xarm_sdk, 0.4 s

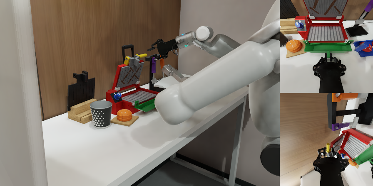R 622 -62 241, 88 26 -39, -41 0 -91, 26. L 505 25 34, 83 -1 -56, -1 -100 1, 12. Camera -152 909 467, 62 -71 -32, -75 -66 0
right.set_servo_cartesian([622.3, -61.9, 240.9, -113.3, 6.1, -76.2])
right.set_gripper_position(312)
left.set_servo_cartesian([504.8, 24.7, 33.5, 179.2, -56.0, 0.0])
left.set_gripper_position(143)

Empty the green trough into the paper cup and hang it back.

right.set_servo_cartesian([622.0, -61.8, 240.9, -113.3, 6.0, -76.1])
right.set_gripper_position(315)
left.set_servo_cartesian([506.1, 33.2, 31.8, 180.1, -55.8, 0.2])
left.set_gripper_position(0)
